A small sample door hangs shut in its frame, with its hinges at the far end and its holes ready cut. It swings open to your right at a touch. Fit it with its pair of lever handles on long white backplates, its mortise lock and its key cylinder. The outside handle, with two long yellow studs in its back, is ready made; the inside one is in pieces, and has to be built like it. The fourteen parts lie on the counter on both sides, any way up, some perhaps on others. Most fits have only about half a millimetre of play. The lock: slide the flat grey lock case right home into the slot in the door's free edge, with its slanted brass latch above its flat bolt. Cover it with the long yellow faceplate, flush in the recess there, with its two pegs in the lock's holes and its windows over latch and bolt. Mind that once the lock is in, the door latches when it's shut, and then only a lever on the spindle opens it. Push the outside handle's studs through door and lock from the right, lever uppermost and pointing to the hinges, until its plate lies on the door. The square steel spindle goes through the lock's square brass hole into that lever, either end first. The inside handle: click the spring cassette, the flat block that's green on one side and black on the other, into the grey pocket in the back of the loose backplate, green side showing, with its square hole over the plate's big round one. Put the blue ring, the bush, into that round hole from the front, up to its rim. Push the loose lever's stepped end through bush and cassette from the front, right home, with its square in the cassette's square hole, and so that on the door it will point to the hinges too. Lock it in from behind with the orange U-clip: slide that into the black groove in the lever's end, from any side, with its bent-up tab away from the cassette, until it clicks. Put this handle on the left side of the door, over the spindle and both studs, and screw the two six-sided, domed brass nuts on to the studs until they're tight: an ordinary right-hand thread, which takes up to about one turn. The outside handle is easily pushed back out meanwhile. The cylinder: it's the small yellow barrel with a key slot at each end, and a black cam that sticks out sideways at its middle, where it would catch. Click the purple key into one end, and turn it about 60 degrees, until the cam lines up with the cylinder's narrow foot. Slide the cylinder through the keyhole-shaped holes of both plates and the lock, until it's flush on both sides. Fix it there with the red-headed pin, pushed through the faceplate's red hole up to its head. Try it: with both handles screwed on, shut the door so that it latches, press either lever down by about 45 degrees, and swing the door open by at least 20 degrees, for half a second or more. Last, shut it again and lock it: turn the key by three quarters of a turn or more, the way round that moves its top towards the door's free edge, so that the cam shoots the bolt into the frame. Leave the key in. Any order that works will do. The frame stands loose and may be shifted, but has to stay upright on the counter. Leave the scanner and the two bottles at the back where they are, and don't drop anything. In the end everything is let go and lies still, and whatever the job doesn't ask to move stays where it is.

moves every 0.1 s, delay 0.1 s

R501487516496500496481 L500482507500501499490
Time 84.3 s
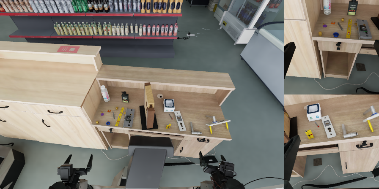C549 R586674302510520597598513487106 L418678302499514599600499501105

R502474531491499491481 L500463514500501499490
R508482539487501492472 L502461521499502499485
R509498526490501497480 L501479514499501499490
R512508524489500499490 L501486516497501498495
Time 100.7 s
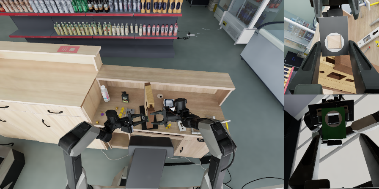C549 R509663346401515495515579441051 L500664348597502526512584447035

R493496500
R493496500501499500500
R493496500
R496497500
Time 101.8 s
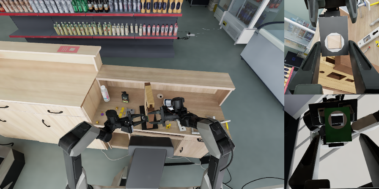C549 R506662347401515494516580443051 L500664348597502526512584447035

R494501500503499501500
R494502500
R493502500502499500500
R494503500502499500500
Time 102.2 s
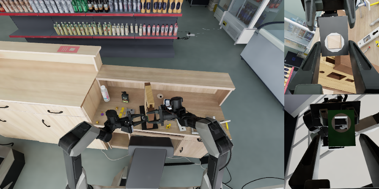C549 R503662347401515493516582445051 L500664348597502526512584447035

R497501499
hold
R500500500501500500482
R500500500501500500482
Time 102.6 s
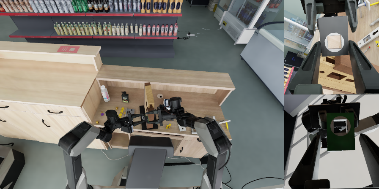C549 R503662347401515493516582446043 L500664348597502526512584447035

R500500500500500500490
hold
hold
hold
R500500500500500500465
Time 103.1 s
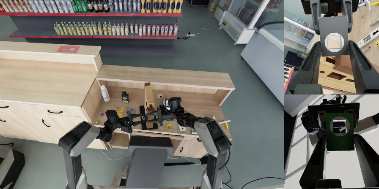C549 R503662347401515493516582446036 L500664348597502526512584447035

hold
hold
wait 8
L500500500500500500515
L500500500500500500515
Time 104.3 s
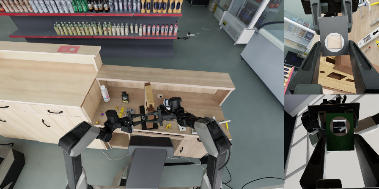C549 R503662347401515493516582446036 L500664348597502526512584447037

L500500500500500500512
hold
hold
hold
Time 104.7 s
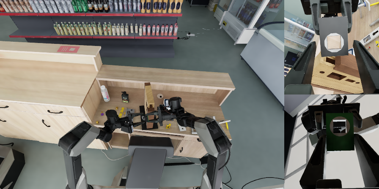C549 R503662347401515493516583446036 L500664348597502526512584447049

hold
L489501498
L478501496
L473502501496498499500
L474502507491497498500
R509504499507504498490 L486504515486498496493
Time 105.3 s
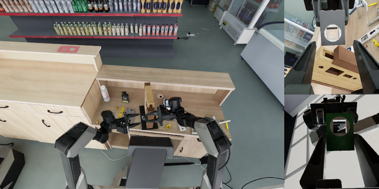C549 R503663347401516494517583447036 L492665348597502525514579440048

R519507499513507496490 L496505523484498495493
R524506498515509496490 L501507527483499495492
R525503500516510496490 L501507526483499494495
R526509502515508494490 L501505526484498494493
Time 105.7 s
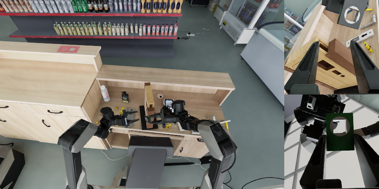C549 R510668346403523509519591464036 L493667357597502526520560422038

R527513505514507492490 L501505526484498495495
R527519512512506490490 L501504525484499495492
R526522516511505489490 L501504524485499495494
R518515514506504493490 L500503517490499497500
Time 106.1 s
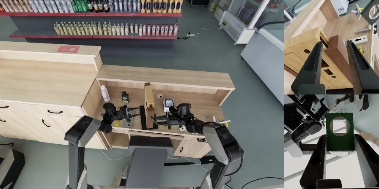C549 R519674349408533519529593478036 L494668365596502527524541412029

R518517514506504493490 L500503517490499496495
R521522517509504490490 L500503520487498495495
R518519514505504492490 L500504517490498497500
R519520514505504492490 L500503516490499497495
